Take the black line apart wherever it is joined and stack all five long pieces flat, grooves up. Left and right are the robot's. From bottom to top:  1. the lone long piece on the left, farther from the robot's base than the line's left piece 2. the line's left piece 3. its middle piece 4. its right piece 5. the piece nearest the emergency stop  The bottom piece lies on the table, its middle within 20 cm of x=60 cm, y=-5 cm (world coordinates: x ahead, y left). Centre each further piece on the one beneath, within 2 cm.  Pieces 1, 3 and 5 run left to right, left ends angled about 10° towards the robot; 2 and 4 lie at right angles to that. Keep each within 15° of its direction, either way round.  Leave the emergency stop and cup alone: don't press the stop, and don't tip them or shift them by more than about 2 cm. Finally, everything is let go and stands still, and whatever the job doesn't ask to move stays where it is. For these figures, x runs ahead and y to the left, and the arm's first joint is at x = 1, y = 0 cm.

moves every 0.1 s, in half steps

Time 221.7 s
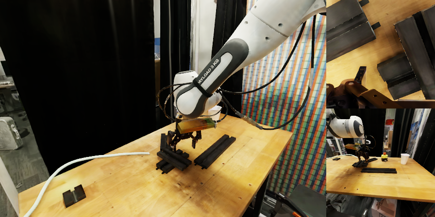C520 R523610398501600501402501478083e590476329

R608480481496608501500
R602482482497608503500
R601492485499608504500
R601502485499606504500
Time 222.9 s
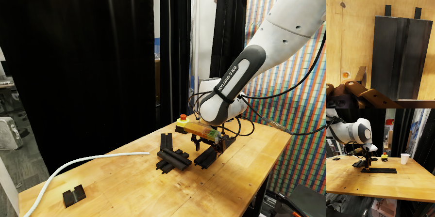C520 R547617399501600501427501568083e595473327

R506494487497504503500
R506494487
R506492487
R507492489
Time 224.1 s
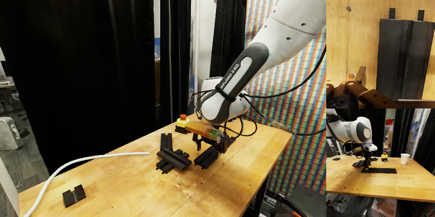C520 R548616397500600500428500569083e597472326

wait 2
R497504503500504500500
R494508507500506500500
R494512507500506500500
R494516507
R494516507
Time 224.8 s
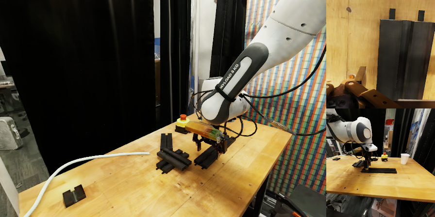C520 R548617397500600499428500569083e596473326

R494514509
R494512509
R493510511
R493514511
R493520511
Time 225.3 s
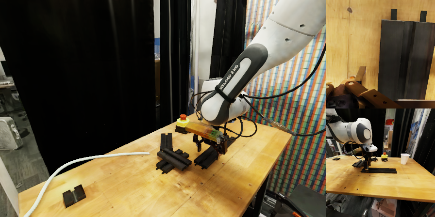C520 R548617397500600499428501569083e596473326

R493524511
R493526511
R494524509
R496522509
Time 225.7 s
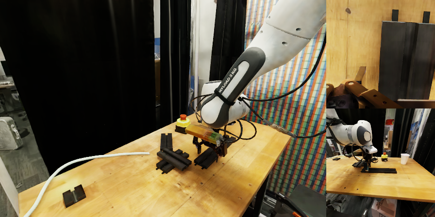C520 R548620397500600499428501570083e595474328

R496516509
R496512509
R493506511502504499460
R493504513502504499460
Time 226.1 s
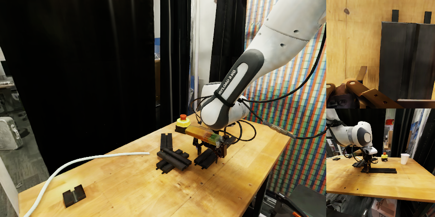C520 R548621397500600499429501570076e595474329

R493502513502504499460
R495502511502502499460
R496504509502502499460
R496504507502502499460
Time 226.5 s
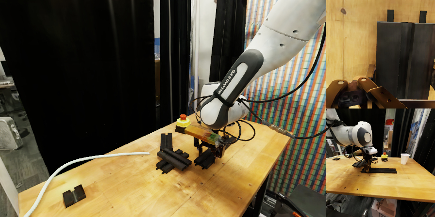C520 R547621397500600499429500571064e595474329

R496504507502502499460
R496504507
R498504506
R499504504
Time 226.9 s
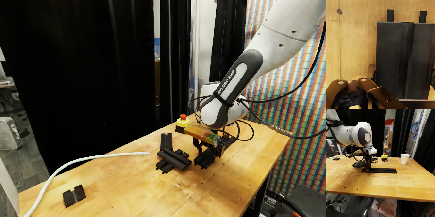C520 R547621398500600500430500571064e594475329

R499504502
R501504502
R501504502
hold
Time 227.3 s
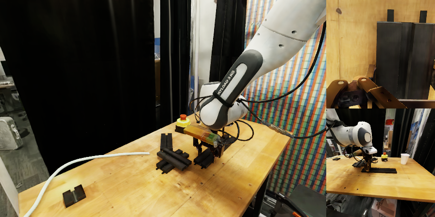C520 R547621398500600500430500571064e594475329

R502490501
R502476501
R496442499
R492408498
R454388488
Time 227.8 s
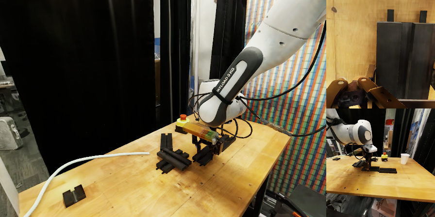C520 R545617400500600501430499571064e595474328

R420378475
R380404462
R357434456
R354464457
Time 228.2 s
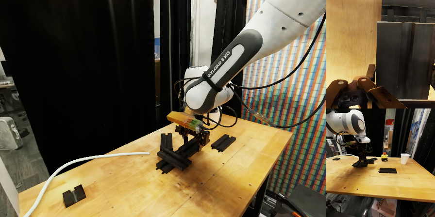C520 R527604396499600502430498571064e593472323

R358486466495500497490
R384510477495502497490
R405526485495502497490
R444536493495500497490
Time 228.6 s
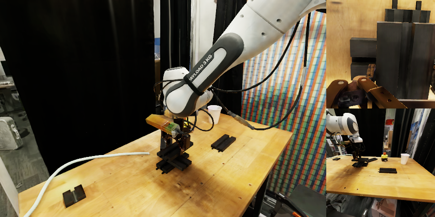C520 R509606392499600502430498572064e586476326

R472536497495500497490
R490526499
R494516500
R496502501
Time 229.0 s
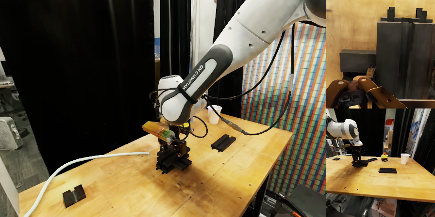C520 R507613392501600500430500572064e582480330

R496492499
R498486499
R499486498
R499490498
R499494498
R501496498
R501500498
R501502498
R501504498
R501504498
R501504498
R501504498
R501504498
R501504498
R501504498
R501504498
R501504498
R501502498499500502520
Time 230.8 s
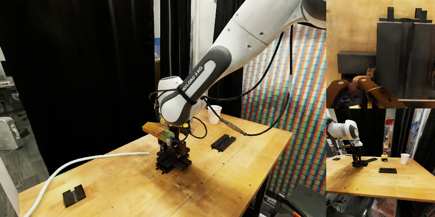C520 R506613392501600500430500572064e581480331

R501500498499500502520
R501476498498500501520
R501452496498500499513
R543430518498500499505
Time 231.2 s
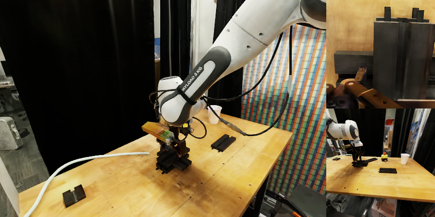C520 R506613393500600501431499572083e582480331

R586414533
R635426552
R668444559
R684462557
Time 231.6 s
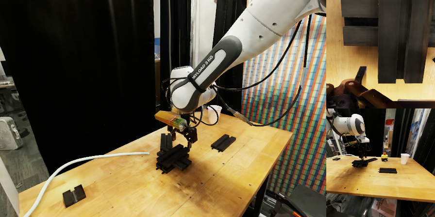C520 R522606405501600502432499573083e589477330

R683474551494496500500
R676478547495496503500
R668478547495496505500
R663484549497496505500
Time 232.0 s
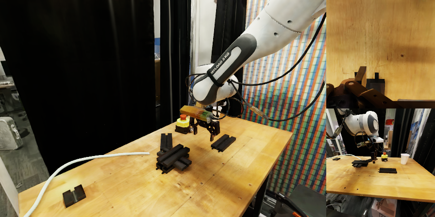C520 R550606417503600501432501573083e596475331

R658490552497496505500
R633510544498496506500
R611530536498496508500
R568546518498496508500
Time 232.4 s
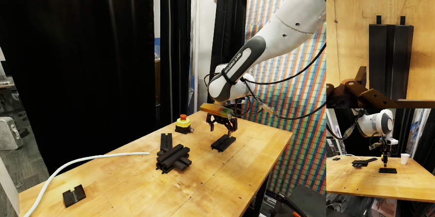C520 R571608426503600501432501573083e601475333

R537556508496496507500
R513550499497496505500
R501540496497496505500
R497518495498496506500
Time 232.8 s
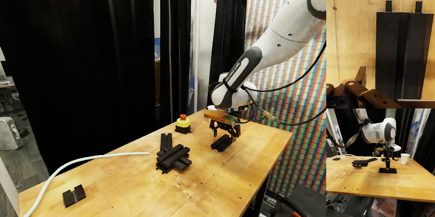C520 R575617427502600500432502573083e600478339

R497502497498496506500
R497490497498498506500
R497486497498498506500
R497486497498498506500
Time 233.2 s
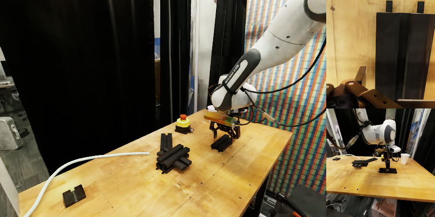C520 R575618427502600500432501573083e600479340

R497486497498498506500
R499486498
R501486496
R502488494
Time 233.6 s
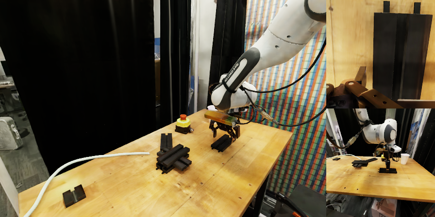C520 R574618428500600500431500573083e600478339

R502492492
R503496490
R503498490
R503500490
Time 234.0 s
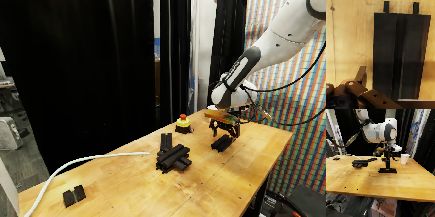C520 R575617427500600500431500572083e600478339

R502502492
R502502494
hold
hold
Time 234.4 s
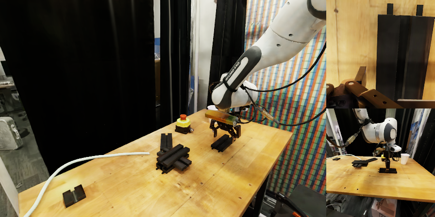C520 R575617426500600499431500572083e601478338

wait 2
R499506504
R498512508
R498518508
R498524508
R498528508
R497532510
R496532509
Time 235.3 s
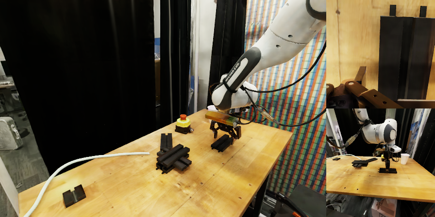C520 R575618425500600498431501572083e600478339

R496532509
R496528509
R495524511
R494518515504498501460
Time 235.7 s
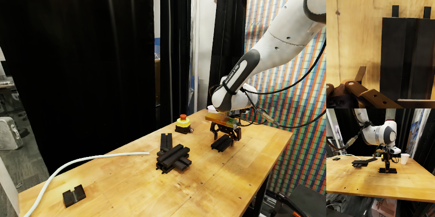C520 R575620425500600498431502573082e600479340

R493514517504498501460
R493512517504498501460
R494512515504500501460
R494514515502500501460
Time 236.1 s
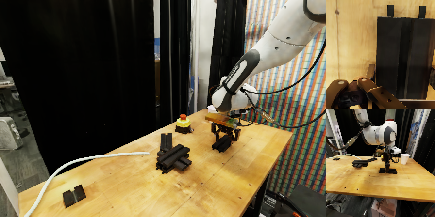C520 R575620425500600498431501572063e600479340

R494514515502500501460
R494514515502500501460
R494514515
R494514515
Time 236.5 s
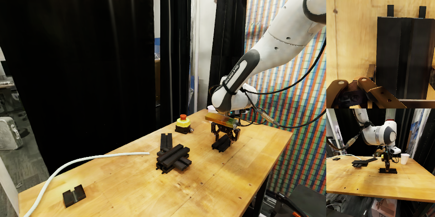C520 R575620426500600499431501572063e600479340

R495514511
R496514507
R497514503
R498514499
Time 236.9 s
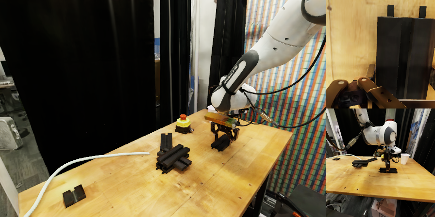C520 R575620427500600500431500572063e600479341

R499514498
R499514498
R499514498
R499488498
R499464498
R484418490500482500490
R470372480500464500490
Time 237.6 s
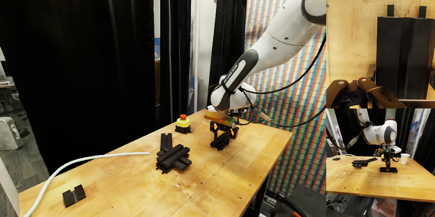C520 R573618429499600501428499570063e600479339

R432356451499438498490
R402358424499420498490
R383392405499406496490
R378428397500400494490
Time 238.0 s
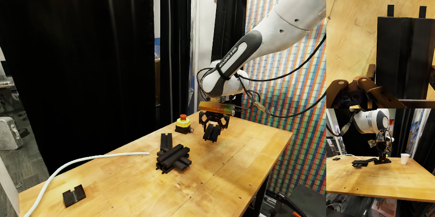C520 R556602422497600500407497537063e600474331

R387460397500396492490
R394476401500396492490
R397480404502396492490
R396478408502396492490
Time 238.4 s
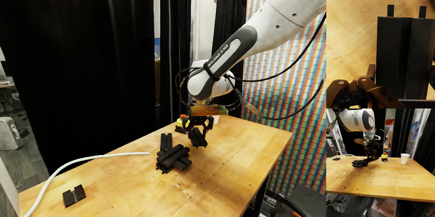C520 R534601409497600499401497485063e596473327

R391480411502400492490
R386480416502404492490
R398494432502420492490
R415506446502436492490
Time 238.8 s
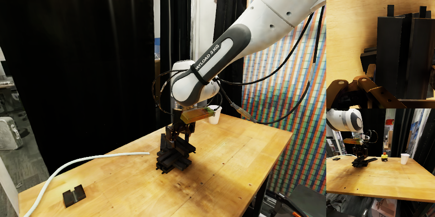C520 R515601395497600499418497443063e591474326

R454522469502458492490
R482530489502474492490
R503526505504484493490
R508518510505490495490
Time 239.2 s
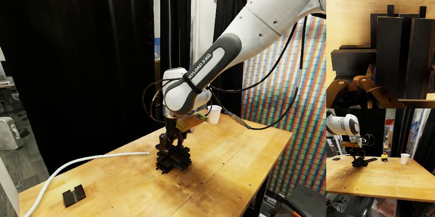C520 R509607392498600497426497432063e587477330

R510504511505494495490
R510490509505496495490
R513486507505496495490
R513486507505496495490
R513490507505496495490
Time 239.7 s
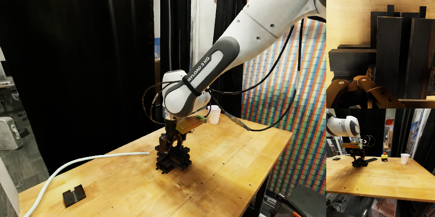C520 R509608392498600498427497432063e587478331

R513494507505496495490
R513498506505498495490
R511500505
R511504505
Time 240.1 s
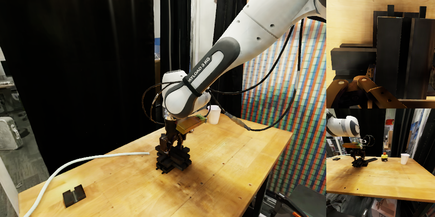C520 R509608392499600498428498431063e587478331

R511506505
R510506503
R510506503
R510506503
R510506503
R510506503
R510506503
R510506503
R510506503
R510504503503502497520
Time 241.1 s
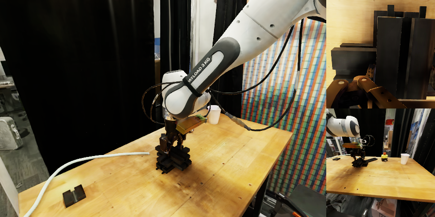C520 R509608392499600499428498430063e587478331

R510502503503502497520
R510480503503502497520
R510456503503502497514
R501432544503518497505
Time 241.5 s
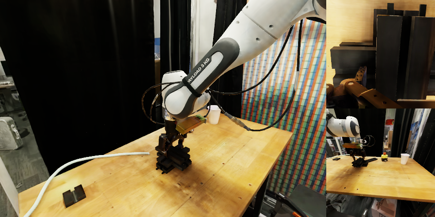C520 R508608393498600499428498431083e586478331

R494414579503534497500
R487426621501558496500
R477450647499576496500
R470496653497586495500
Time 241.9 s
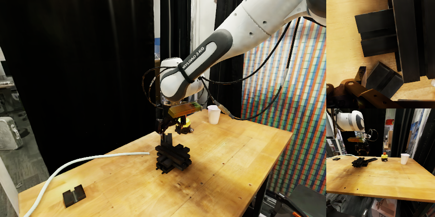C520 R507598411498600502413499451083e585481335

R463534654495590497500
R463570623495580497500
R465586592495568497500
R472580552495552497500
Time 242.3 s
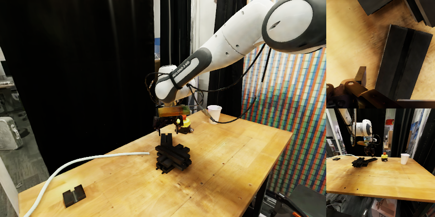C520 R504609429499600500401499486083e578493347

R476562529497538497500
R482536514499528498500
R485518509501522498500
R490498506502516499500
